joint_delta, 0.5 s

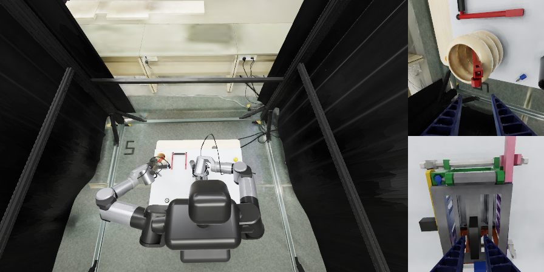R joints -70 -20 78 -82 -64 77 -11, 292 6 112, 1 -1 -100, 0 -100 1, 25. L joints -32 82 -59 -111 31 41 113, 397 364 167, 50 0 -87, -87 3 -50, 40. Camera 40 -1 1440, 42 -1 -91, -2 -100 1

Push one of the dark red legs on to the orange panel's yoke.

R500500500500500500500501 L502478498521481501498499
